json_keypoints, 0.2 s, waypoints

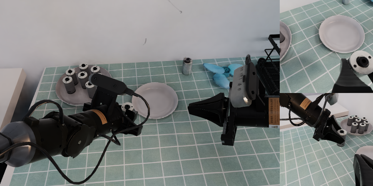R 316 -63 184, 34 88 -33, 93 -36 -2, 0. L 372 85 109, 67 -39 -63, -51 -86 0, 30. Camera 18 36 566, 67 3 -74, -1 -100 -5
{"right": {"points": [275.8, -168.5, 223.0, 307.0, -59.0, 183.7, 325.7, -66.3, 183.4]}, "left": {"points": [291.4, 132.7, 184.9, 358.9, 63.8, 109.2, 384.2, 106.7, 109.1]}}

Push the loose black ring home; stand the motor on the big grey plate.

{"right": {"points": [238.8, -218.6, 230.7, 289.0, -116.1, 192.4, 306.1, -126.5, 192.2]}, "left": {"points": [368.2, 209.6, 199.2, 454.2, 170.6, 123.2, 462.4, 203.2, 123.3]}}
